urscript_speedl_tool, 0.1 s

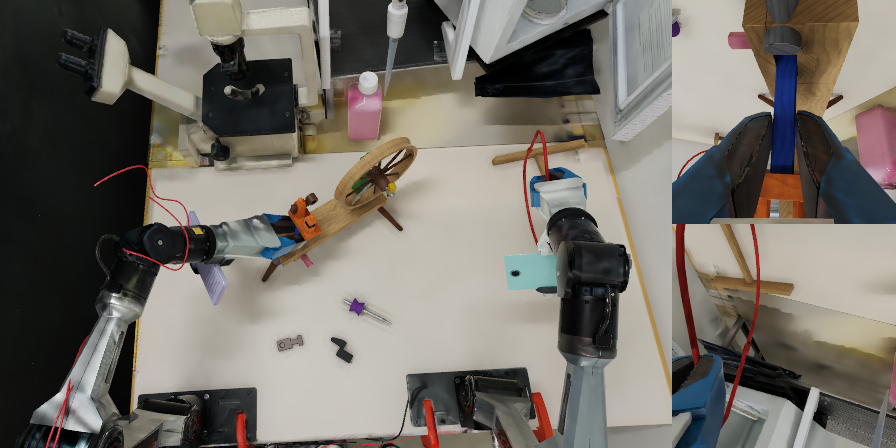R 345 708 312, 24 76 60, -95 32 -2, 1. L -83 828 265, 58 77 28, -50 6 86, 16. Camera 984, -1 95 32, 100 1 0

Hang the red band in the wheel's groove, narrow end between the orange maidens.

speedl(in_tool([-0.015, 0.106, -0.073, -0.12, -0.48, -0.95]), a=5) # right
rq_move(253) # right
speedl(in_tool([0.000, 0.000, 0.000, 0.00, 0.00, 0.00]), a=5) # left
rq_move(255) # left
